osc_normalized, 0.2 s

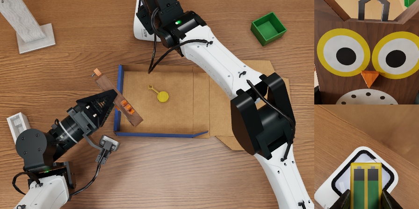R 580 73 133, 74 23 -63, 48 -84 26, 30. L 288 159 222, 63 -77 6, 25 13 -96, 77. Camera 35 39 905, 32 3 -95, -1 -100 -4

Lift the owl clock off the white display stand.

[0.000, -0.002, -0.004, -0.002, 0.005, 0.000, 0.51, 0.000, 0.000, 0.000, 0.000, 0.000, 0.000, -0.18]
